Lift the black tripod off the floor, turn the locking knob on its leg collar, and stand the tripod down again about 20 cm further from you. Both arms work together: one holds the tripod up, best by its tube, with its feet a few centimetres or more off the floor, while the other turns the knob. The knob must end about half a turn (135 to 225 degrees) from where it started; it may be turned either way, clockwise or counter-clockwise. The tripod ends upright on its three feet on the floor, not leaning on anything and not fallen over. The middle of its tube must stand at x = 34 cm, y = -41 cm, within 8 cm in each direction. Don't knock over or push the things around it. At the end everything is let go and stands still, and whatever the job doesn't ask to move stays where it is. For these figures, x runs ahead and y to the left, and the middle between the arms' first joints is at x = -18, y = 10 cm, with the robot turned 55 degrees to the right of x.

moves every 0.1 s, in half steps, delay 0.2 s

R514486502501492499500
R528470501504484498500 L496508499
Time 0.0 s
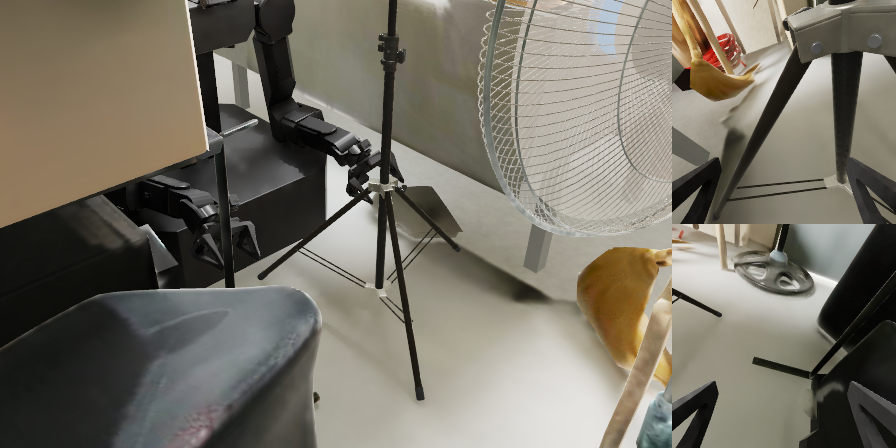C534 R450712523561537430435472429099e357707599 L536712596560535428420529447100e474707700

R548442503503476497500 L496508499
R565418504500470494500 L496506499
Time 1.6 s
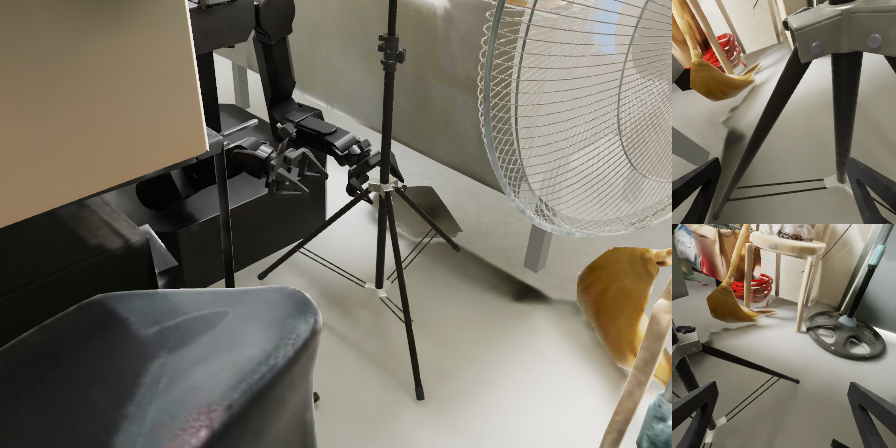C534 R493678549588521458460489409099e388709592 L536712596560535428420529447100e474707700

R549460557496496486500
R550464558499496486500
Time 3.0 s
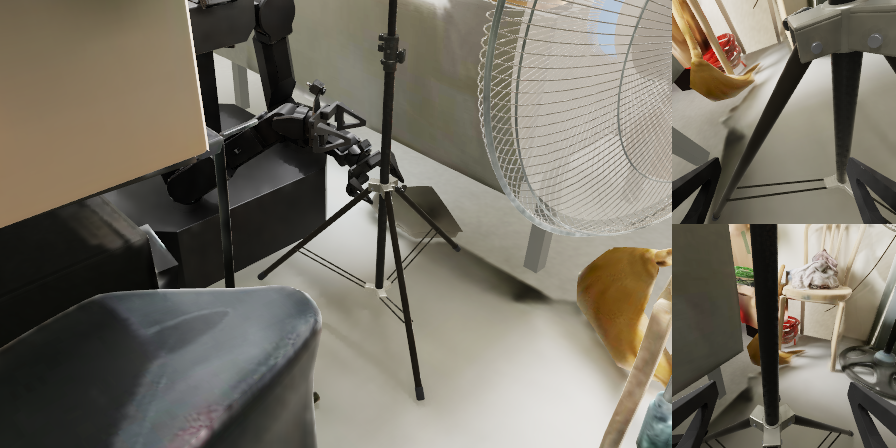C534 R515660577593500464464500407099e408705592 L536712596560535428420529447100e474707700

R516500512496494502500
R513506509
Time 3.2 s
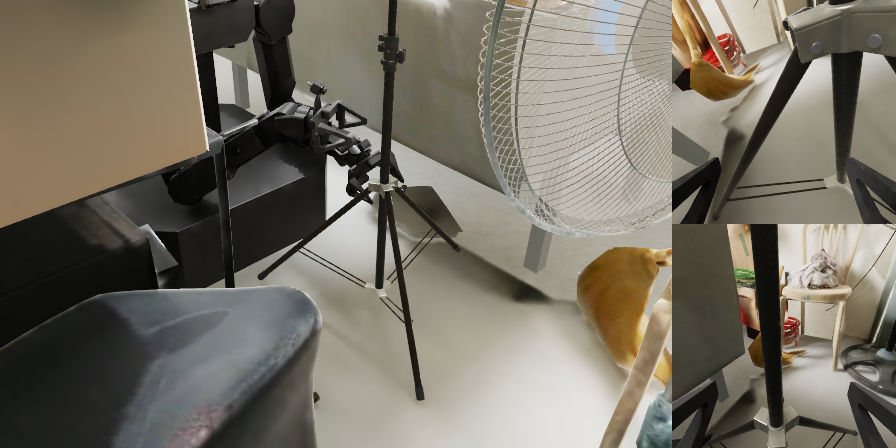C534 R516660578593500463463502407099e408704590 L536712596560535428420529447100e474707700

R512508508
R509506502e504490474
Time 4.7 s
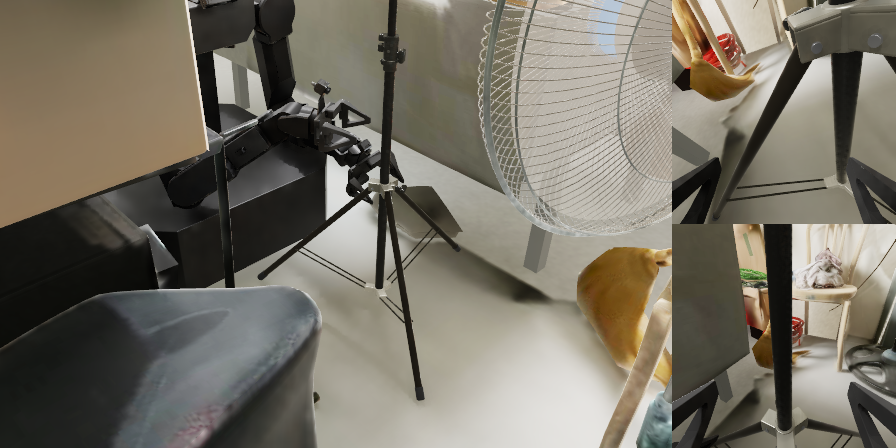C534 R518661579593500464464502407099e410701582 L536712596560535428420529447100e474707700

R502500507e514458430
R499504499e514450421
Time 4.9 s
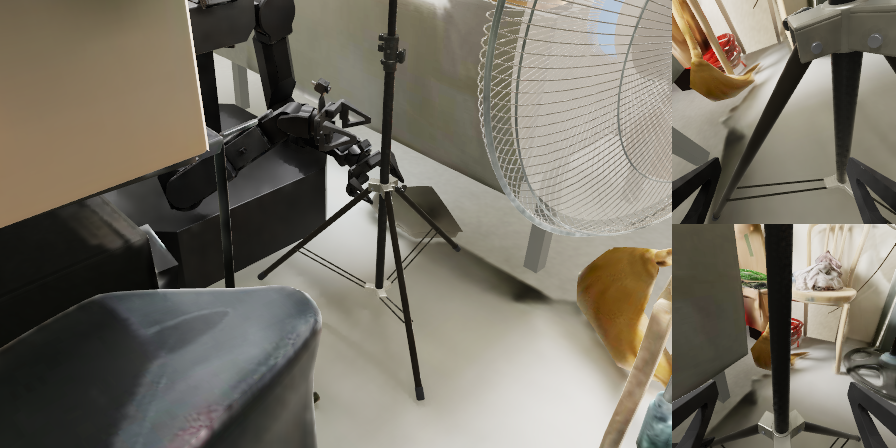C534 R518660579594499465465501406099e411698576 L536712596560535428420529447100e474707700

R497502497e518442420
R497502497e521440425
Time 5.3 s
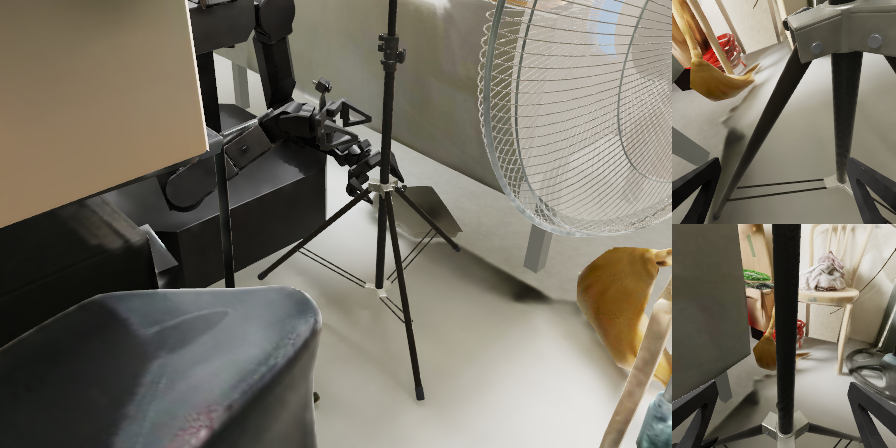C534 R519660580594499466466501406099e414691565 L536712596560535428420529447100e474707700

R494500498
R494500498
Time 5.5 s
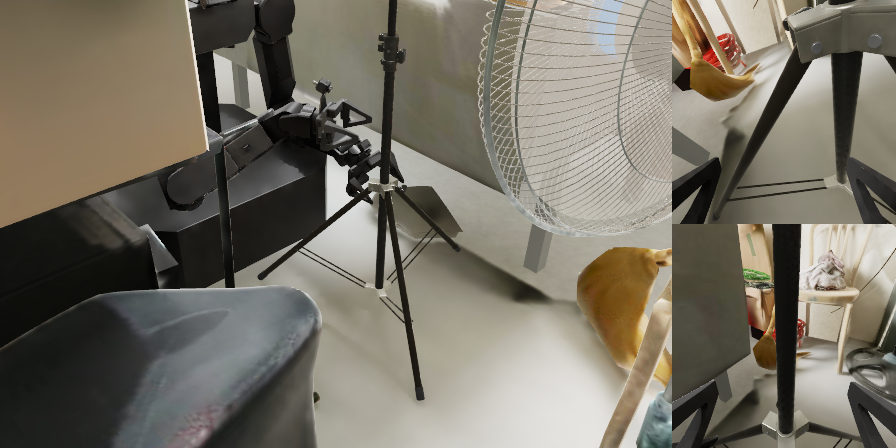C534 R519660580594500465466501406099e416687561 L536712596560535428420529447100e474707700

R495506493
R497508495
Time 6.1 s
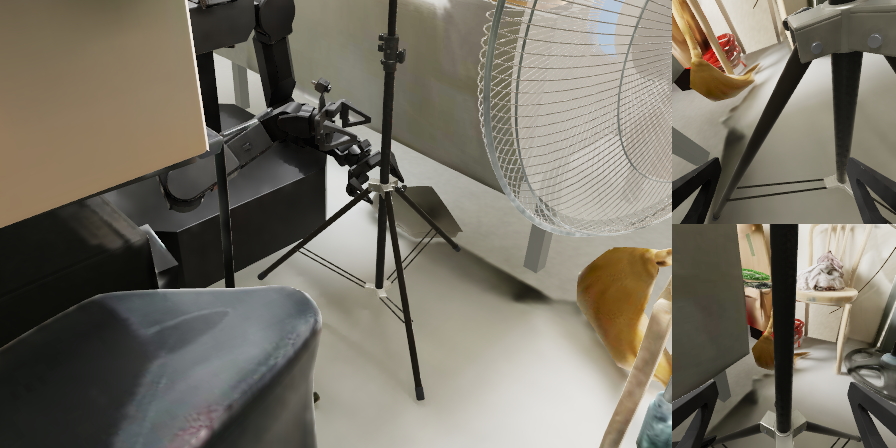C534 R518660580594500465465500406099e417682556 L536712596560535428420529447100e474707700

hold
hold
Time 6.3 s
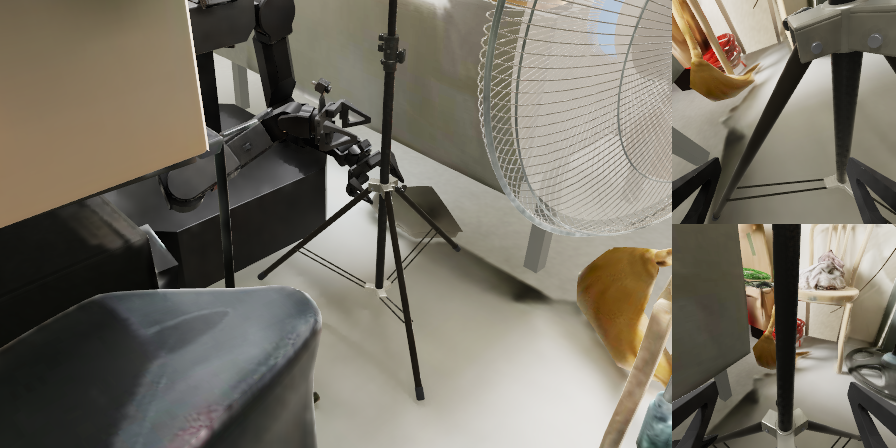C534 R518660580594500465465500406099e418682556 L536712596560535428420529447100e474707700

hold
hold
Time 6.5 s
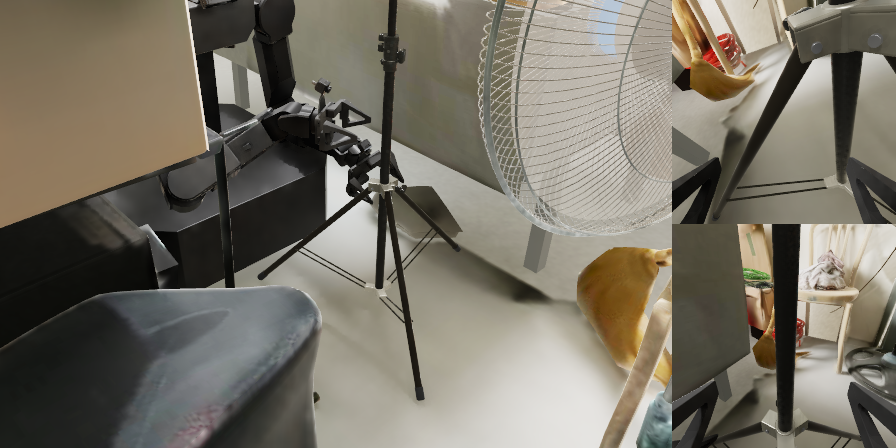C534 R518660580594500465465501406099e418682555 L536712596560535428420529447100e474707700

R515502495500508500500 L501498499492502506460
R531504492500516500500 L503494500485504514460
R550508491499522501500 L506492502481506521460
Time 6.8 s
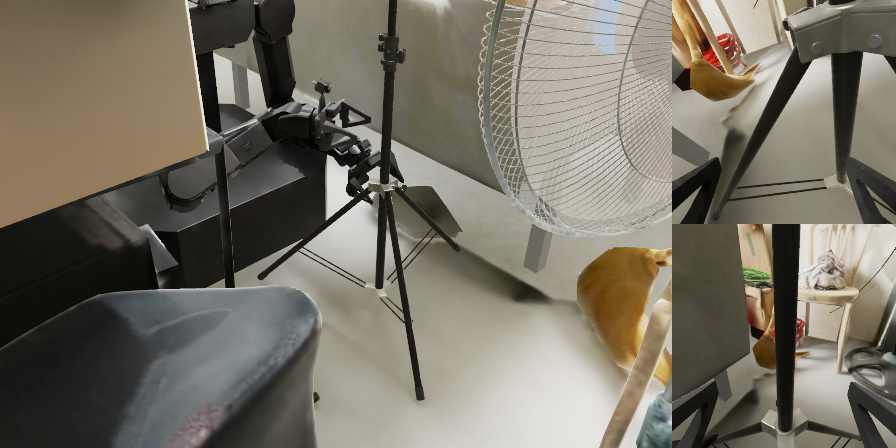C534 R518660579593500464464501407099e418681556 L535712595559535428420527447092e474707700

R562514491500524503500 L510486504476506524479
R558516479499526504476 L514484505479506524495
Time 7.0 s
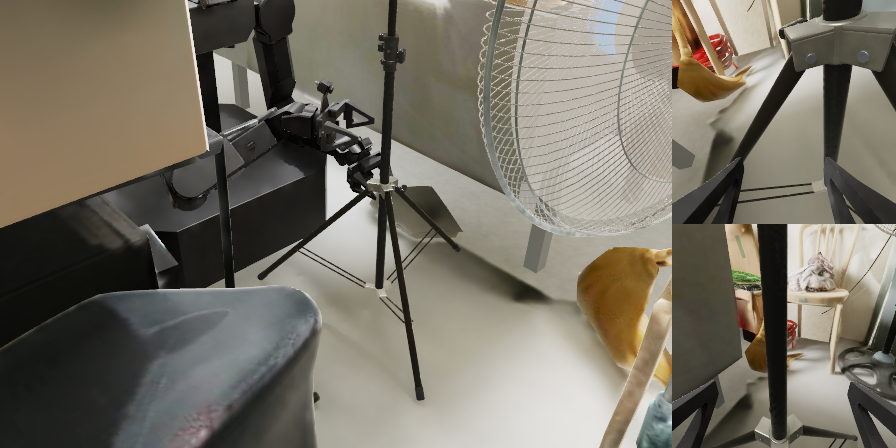C534 R521660578591499458458502409099e421681558 L534711594555534423416517448056e474707700

R547516474499526504476 L515488508484506521500
R533512481497518503489 L517492507489502512500
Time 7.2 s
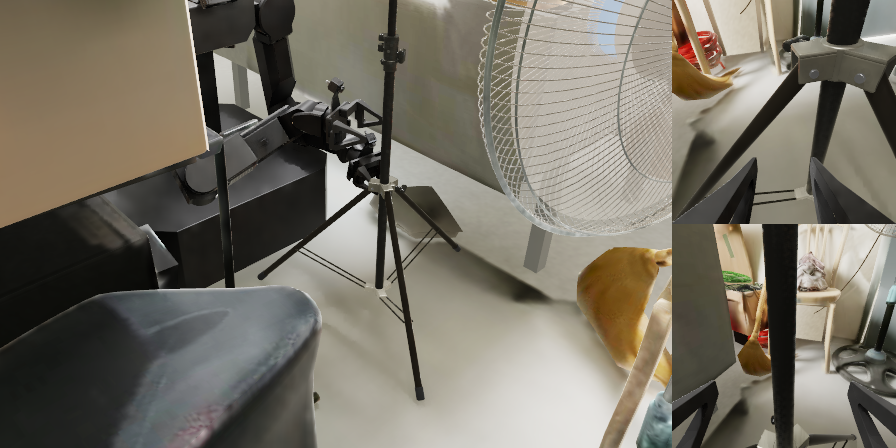C534 R526660577587499451451502413093e428680562 L534709593548531418413503450042e474707700

R526512480500514503485 L516488503490504515500
R521508476500514503484 L511484499488506519500
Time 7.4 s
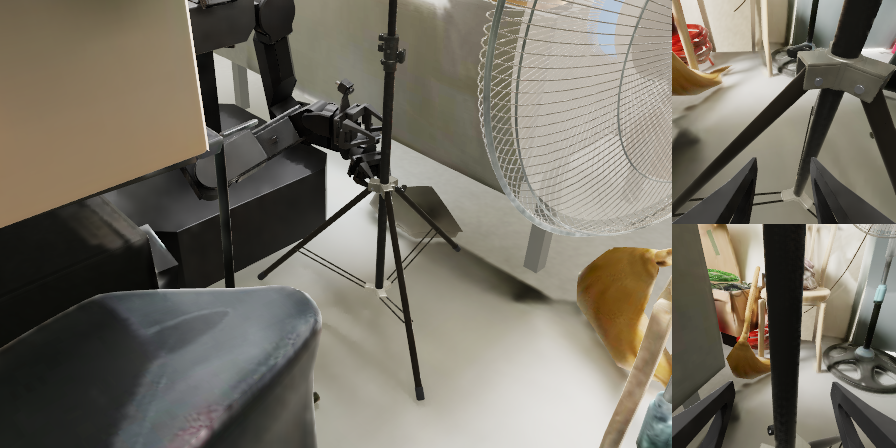C534 R530661576584499446446501416074e432680565 L534708594544530416412495452042e475707701

R521504479499512501492e527482508 L517482502489504512500
R519502485500510500491e524482506 L514484502489504512500
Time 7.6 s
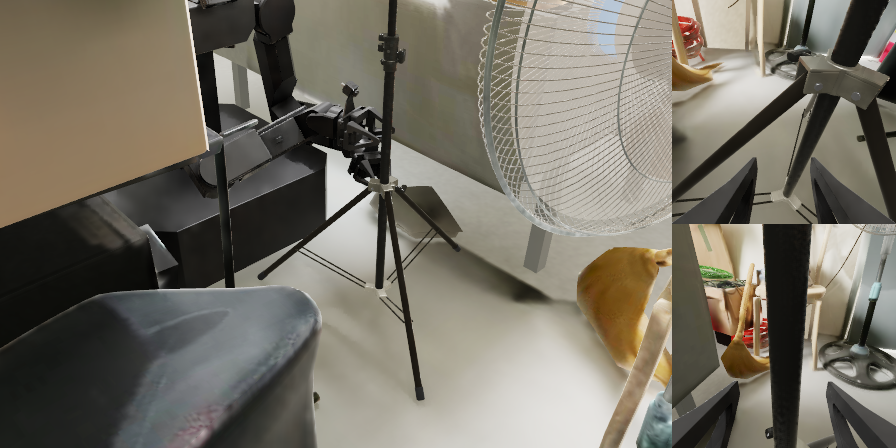C534 R531663575582501442442500418061e434679566 L533707594540529413412486455042e475707701

R516504490499508501491 L511488502492504515500
R515510498500506503500 L513486501492504515500
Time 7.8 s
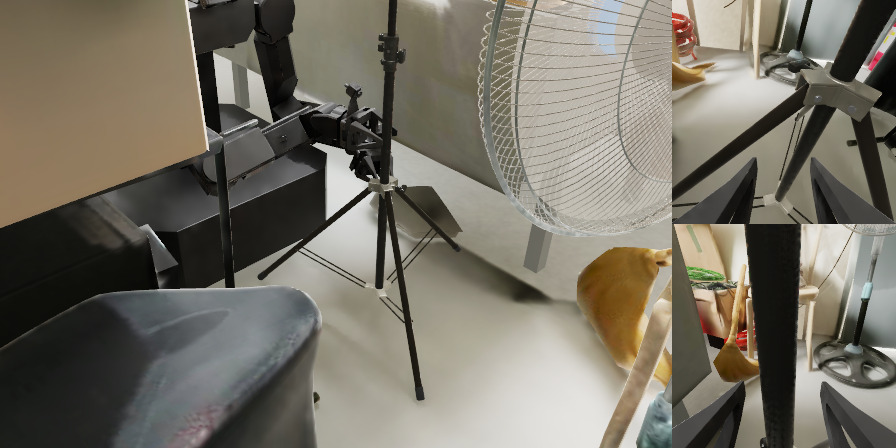C534 R533662572579500439439501421055e436678567 L534705593536527411412479458042e476706701

R511510499 L514486499493502507500
R510506495500504503500 L514490502496500504500
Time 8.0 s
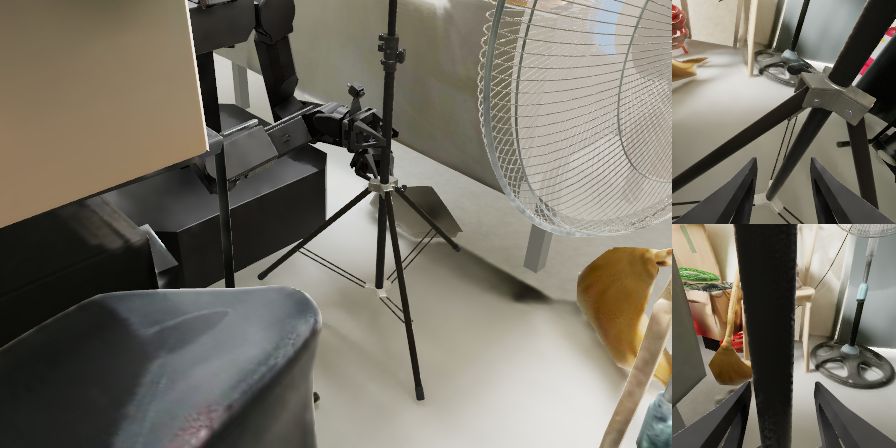C534 R534662571578500437437501422048e437676567 L533704593532527409412472461042e477706701

R508506494499506501500 L510490501495502509500
R508504497500504500460 L510492501498502506500
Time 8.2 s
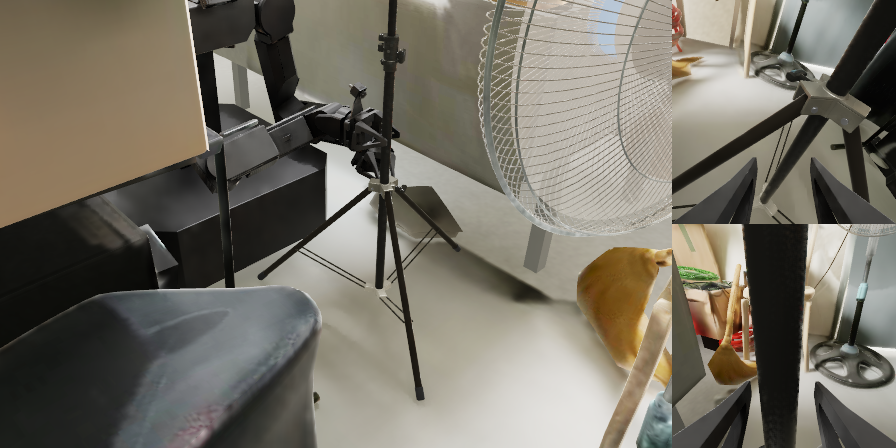C534 R534662571578500437437501422048e438676568 L534703593531526408413469462042e477706701

R507506501501502501460 L514494502
R506506500501502501467 L513496503
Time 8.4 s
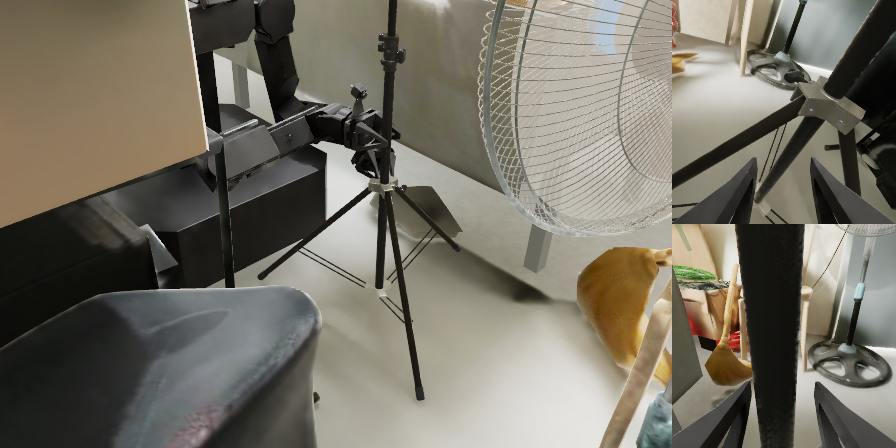C534 R535663571577500436436500423040e438676568 L533702593529525408413466464042e477706701

R504506498500502503480 L511498502
R504506498500502503480 L510498501
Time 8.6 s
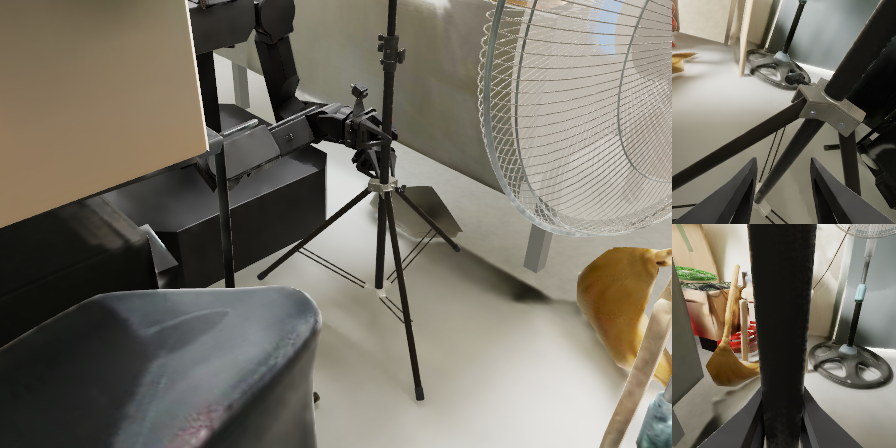C534 R535662571577499436436500423021e438676568 L534702593529525408413465464042e478706701

R504504498500502500480 L510498501
R503504497 L507498501
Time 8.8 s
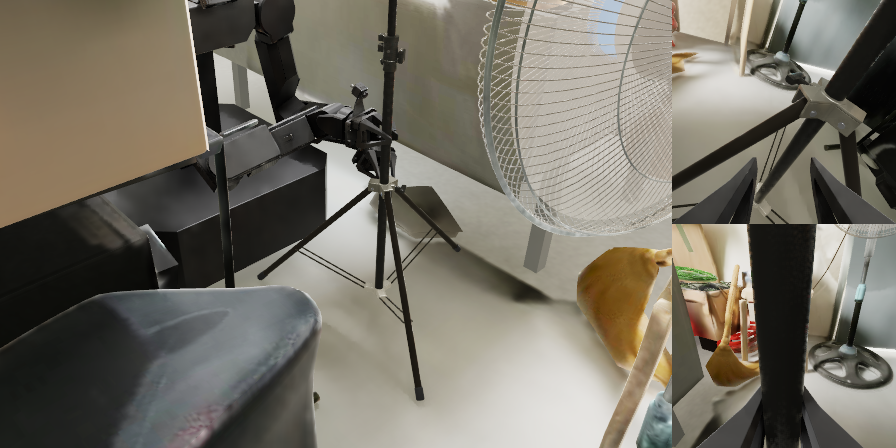C534 R535662571577499436436500423021e438676568 L534702593529525408413465464042e478706701

R500506497 L504498501
R500504497
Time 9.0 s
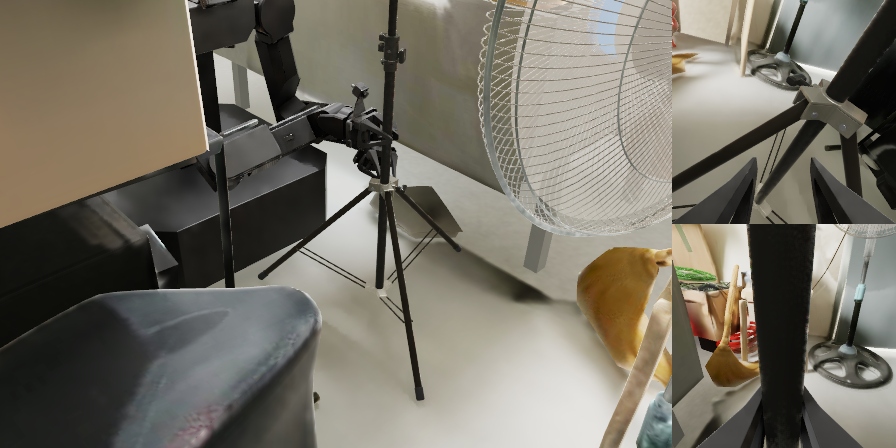C534 R535662571577499436436500423021e439676569 L535702593529525408414466463042e478706700

R500504497
R498504496e502494494
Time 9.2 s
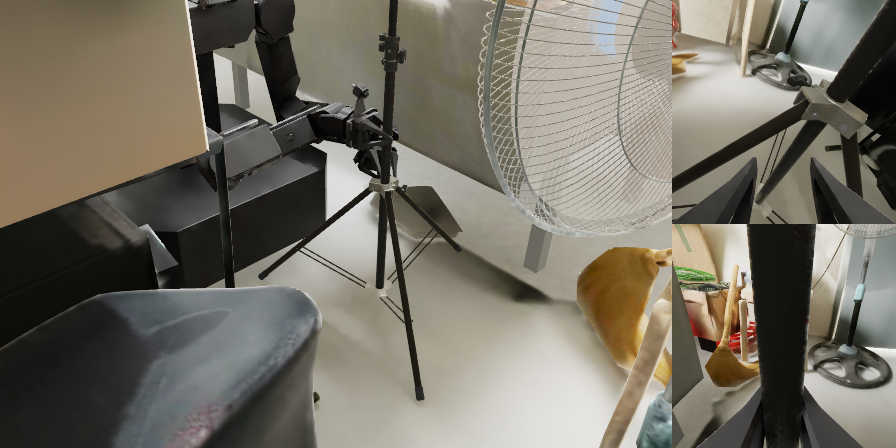C534 R535662571576499436436500424021e439676569 L535702593529525408414466463042e478706700

R498504496e502494494
hold
hold
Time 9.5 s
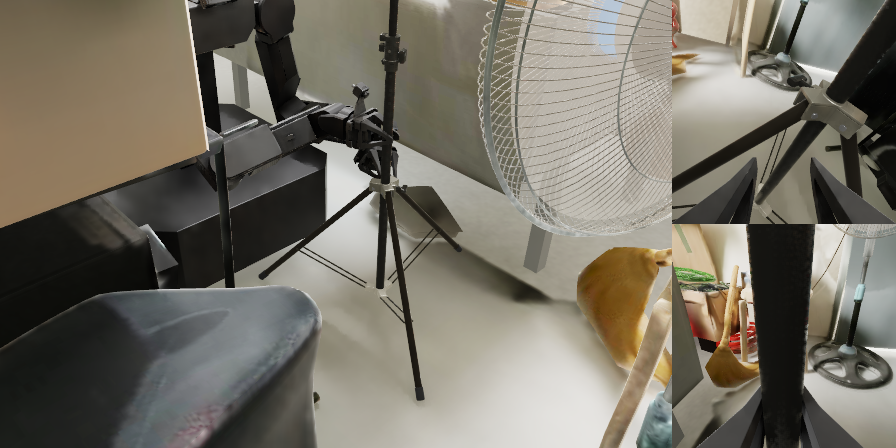C534 R536662571576499435435501424021e439676569 L535702593529525408414466463042e479706700

hold
R500486500 L499494499496502507500
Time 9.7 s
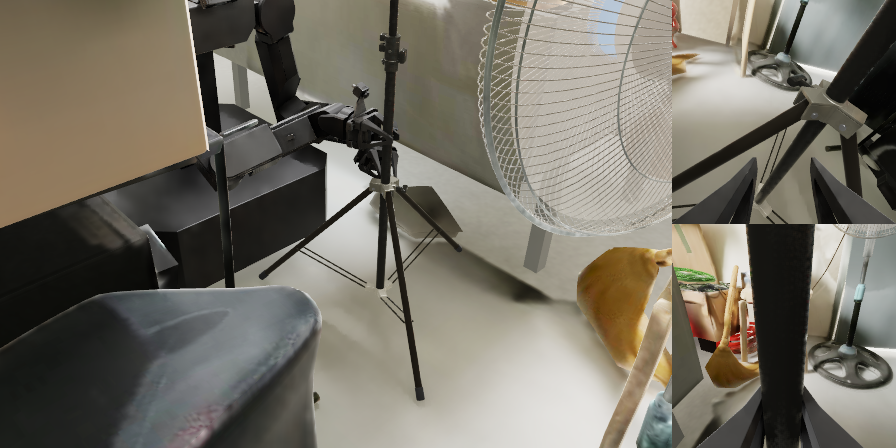C534 R536662571576499435435501424021e439675569 L535702593529525408414466463042e479706700

R500470500 L497488497492504515500
R500446500 L500478494490508518500
R500426503 L498472490487510523500
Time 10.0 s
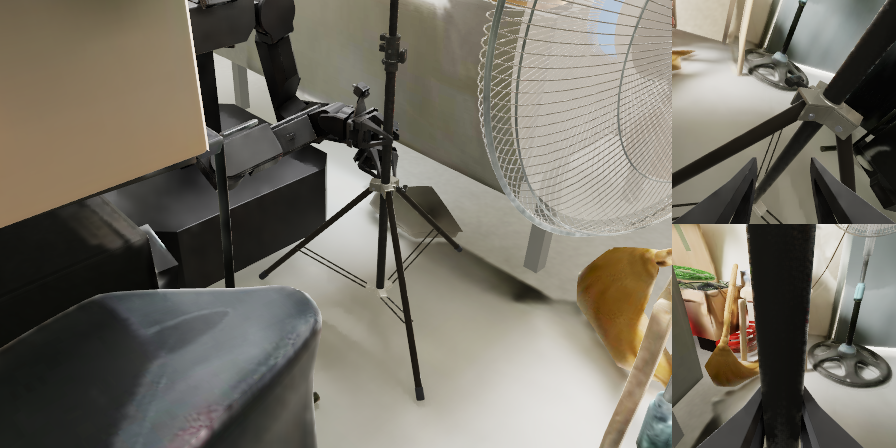C534 R536662571576501435435500424021e440674568 L535701593527525407415461465042e479706700

R499408499494488492490 L501470490489510525500
R497396495492476488490 L499470489490510526500
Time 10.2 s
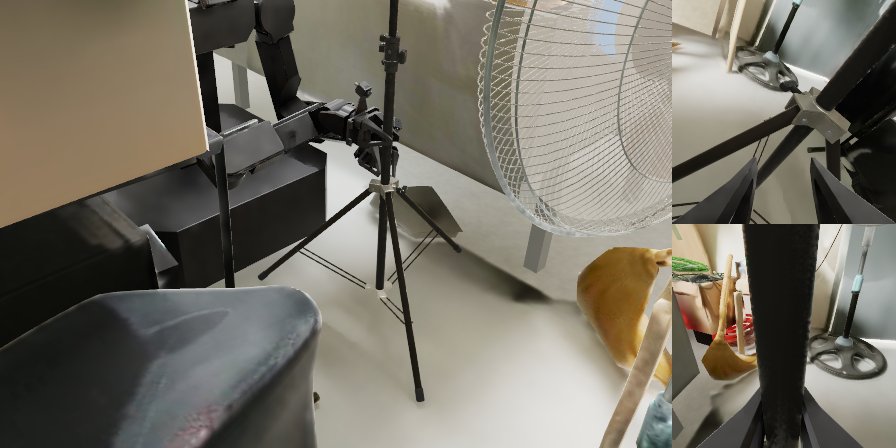C534 R535662570575507434433500425021e441672567 L534698592520522405417452471042e480706699

R487394481495468485490 L498472487493510526500
R479392466497466482490 L498470485492512525500
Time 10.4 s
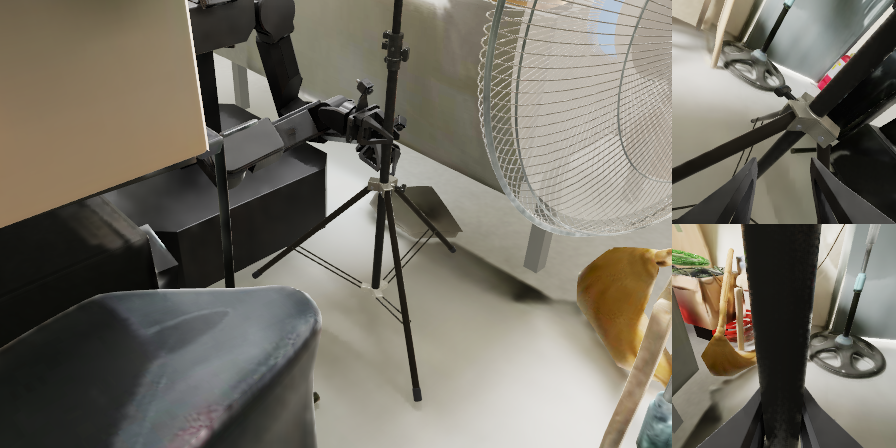C534 R536660569577509437437498423021e440669563 L533695591514520403421443477042e481706698

R476390455499464480490 L495470482492512525500
R476388449497464479490 L496474480493510526500
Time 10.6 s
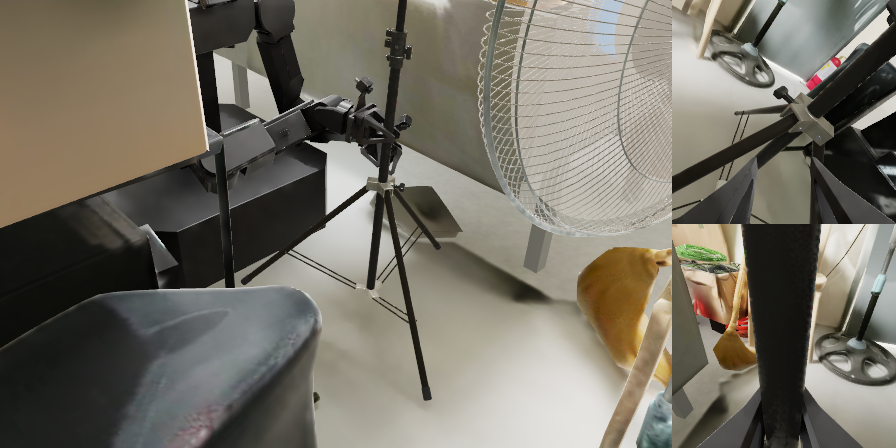C534 R535659566584512446446497416021e435668556 L533692590507518402426435483042e483706696

R480390450494464479490 L493472478493510526500
R486396453494462479490 L493472475494512524500
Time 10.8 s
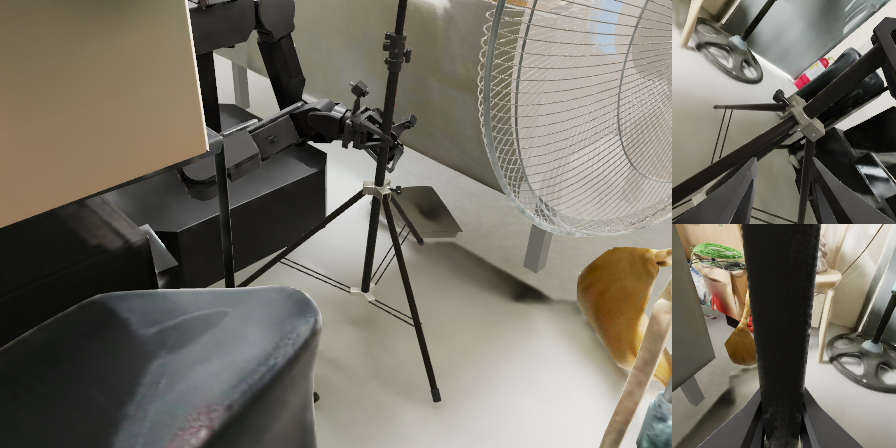C534 R533658559589514457457499410021e426668549 L532689588501516401432427488042e485705693

R496402456494462479490 L488472468494512524500
R504408453494464479490 L486474464495512527500
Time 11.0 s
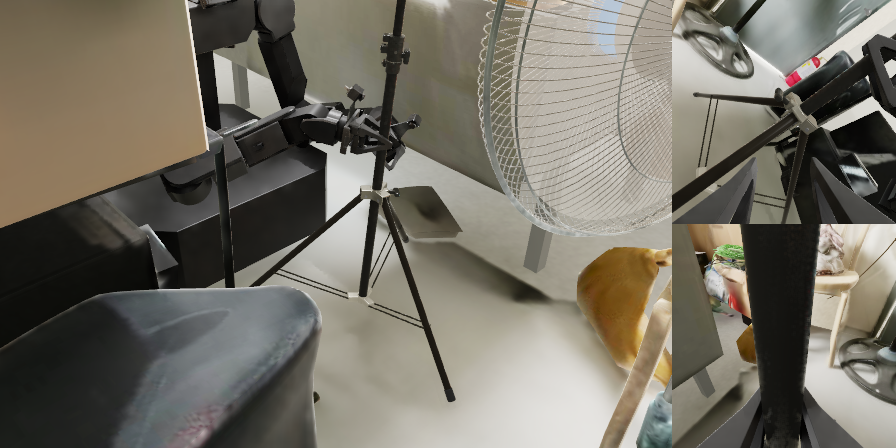C534 R532656554595514471470500404021e419666543 L532686587495514401439421492042e487705691

R518416452495468482490 L482478460493514526500
R524420452496468483490 L483480459496514523500
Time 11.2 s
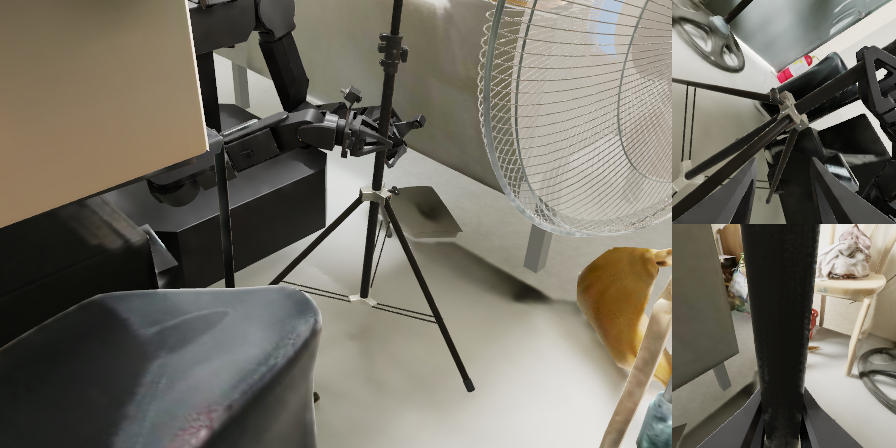C534 R532655552598512487486502401021e413663538 L532683584490512401446416495042e489705687

R527424460496468483490 L483484456497514524500
R526422462498468485490 L480484453497514524500
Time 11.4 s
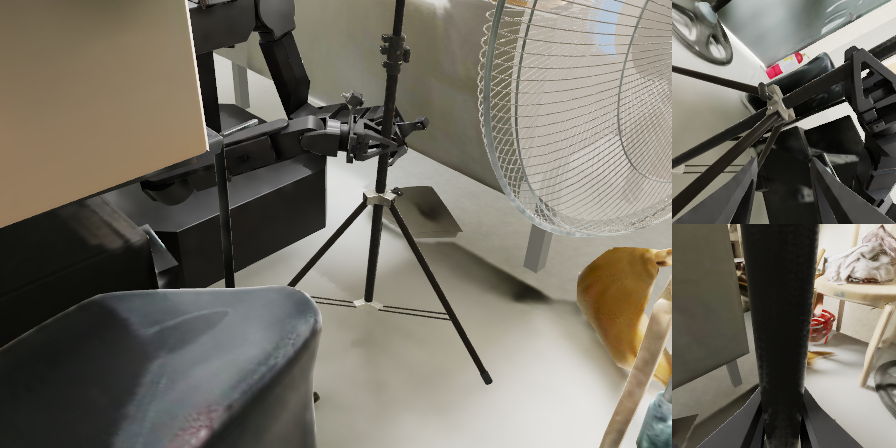C534 R534654549599512501500502400021e411659535 L531680582484509402453412499042e491705683

R521424465496468486490 L475488446497516524500
R517426469495470488490 L474490445499516523500
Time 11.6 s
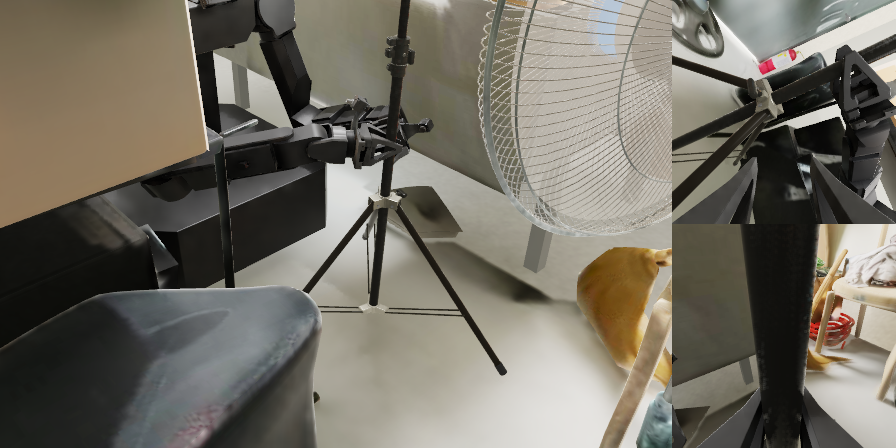C534 R536654546598511514514503401021e412655534 L531678578480507402460408502042e492704679

R497432468495468493490 L476494439499516523500
R478434465494466498490 L475496438499516523500
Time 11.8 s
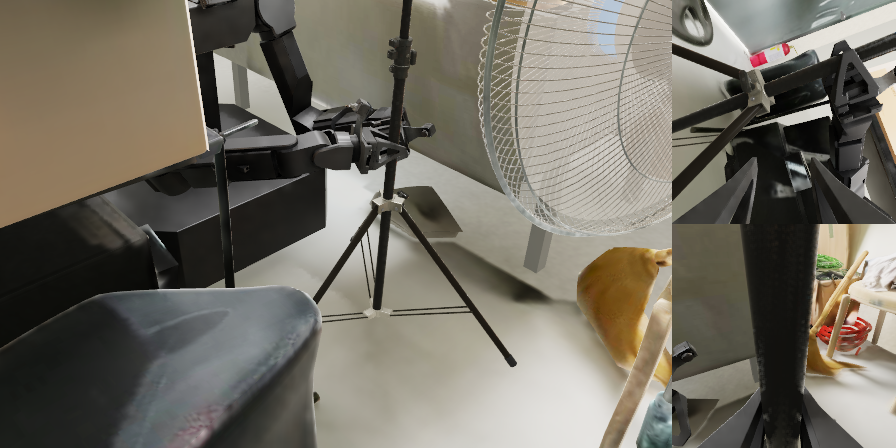C534 R537653543596510526526502404021e414649532 L530676574475504403468405504042e494703675

R463436451490474499490 L476504436501514520500
R459434437490480499490 L475506441501514517500
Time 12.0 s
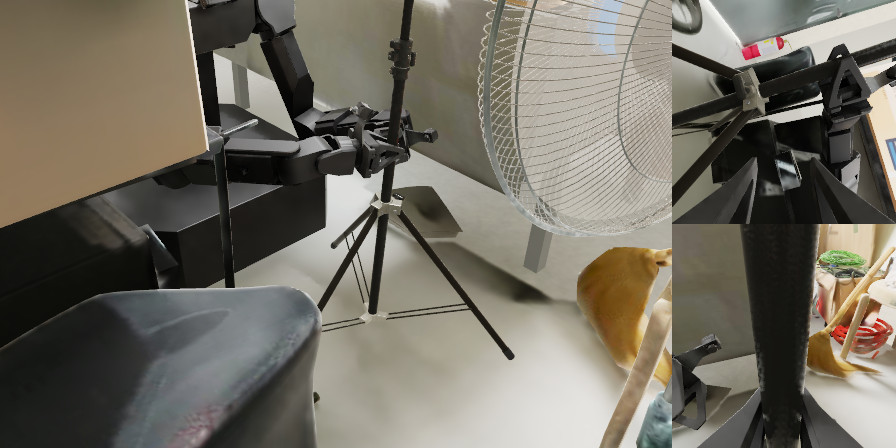C534 R534653541591513540540503408021e416644531 L530675569470502405475403506042e495702670

R464432453491484495490 L477506453500512516500
R466434448491488495490 L477510445500512516500
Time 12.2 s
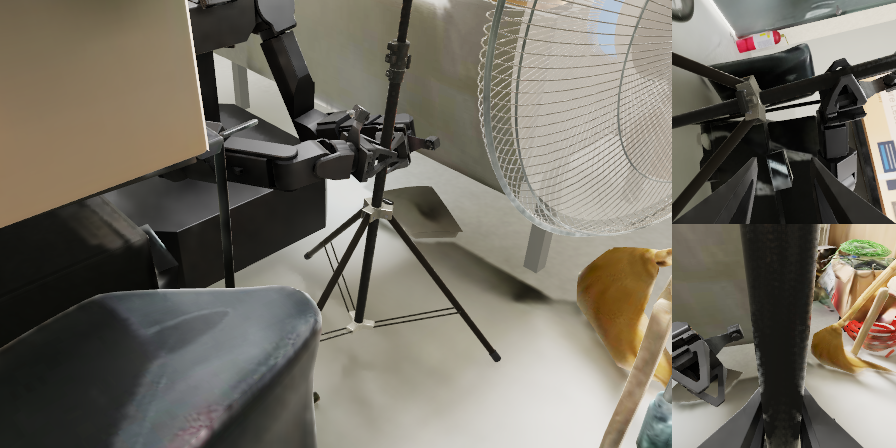C534 R529654538585518549549502413021e417639530 L529675564466500406481402507042e496701665

R457436452490484496490 L475512435501514517500e513482455
R478438462491492495490 L475510446502512513500e514484467
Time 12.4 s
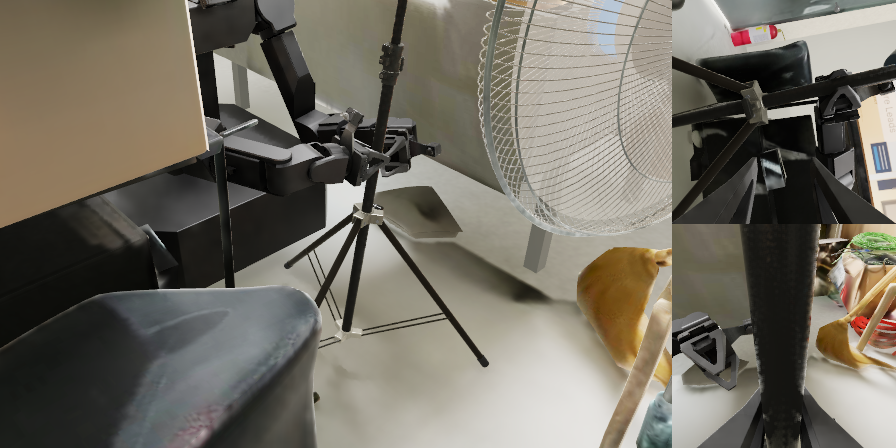C534 R525653533582521554555501416021e417634530 L528675560463498407486401508042e497700661

R497436470495502493490 L479514452503510508500
R501442499497496492490 L480516453501510511500
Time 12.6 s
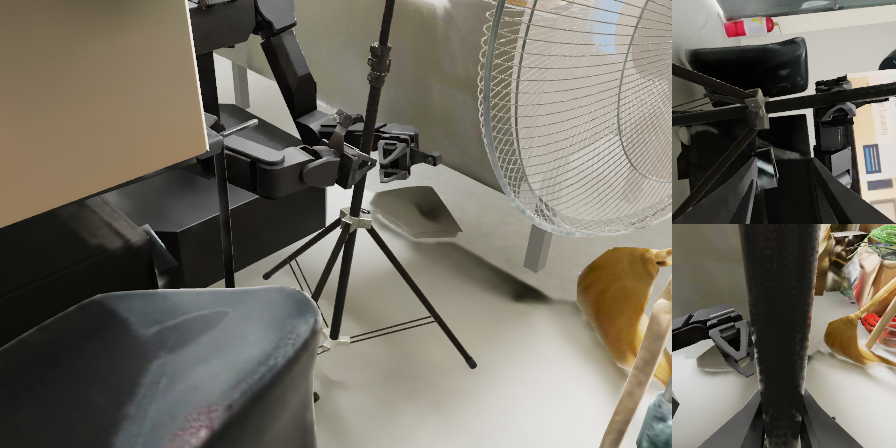C534 R519653528578525557559501419021e418630529 L527675555460495409492401509042e499698658

R499442507496494489490 L475516446501510511500
R504440501496496489490 L475510456501508508500
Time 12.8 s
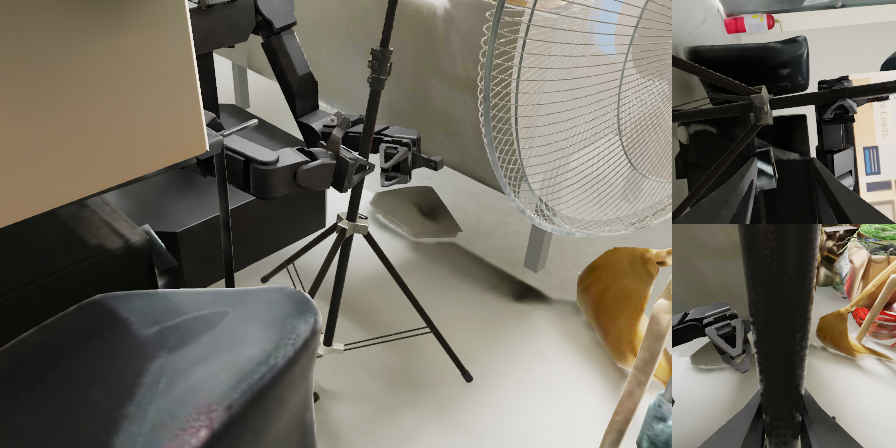C534 R518653525579527556558501418021e418628529 L528676552458495409494400508042e500697655

R506440505496496489490 L478512465502508507500
R507438504496498489490 L478512470500508506500e509488484
